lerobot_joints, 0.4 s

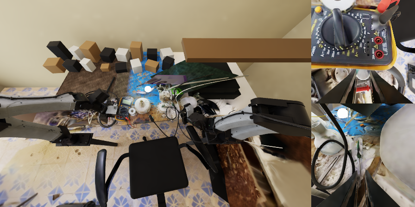R joints 70 94 12 42 29 26, 182 -232 15, 69 47 -56, 53 -85 -7, 16. L joints -47 88 42 -29 15 45, 163 254 27, -2 -36 -93, -100 7 0, 27. Camera -68 -34 657, 45 -2 -89, -1 -100 1
{"right_j1.pos": 69.6, "right_j2.pos": 94.1, "right_j3.pos": 12.5, "right_j4.pos": 42.4, "right_j5.pos": 28.6, "right_j6.pos": 26.1, "right_grip.pos": 17, "left_j1.pos": -46.5, "left_j2.pos": 87.8, "left_j3.pos": 41.9, "left_j4.pos": -29.4, "left_j5.pos": 15.1, "left_j6.pos": 45.3, "left_grip.pos": 28}

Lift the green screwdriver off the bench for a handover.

{"right_j1.pos": 69.5, "right_j2.pos": 94.2, "right_j3.pos": 12.5, "right_j4.pos": 42.5, "right_j5.pos": 28.4, "right_j6.pos": 26.0, "right_grip.pos": 16, "left_j1.pos": -46.9, "left_j2.pos": 87.7, "left_j3.pos": 41.6, "left_j4.pos": -29.3, "left_j5.pos": 15.0, "left_j6.pos": 45.1, "left_grip.pos": 0}
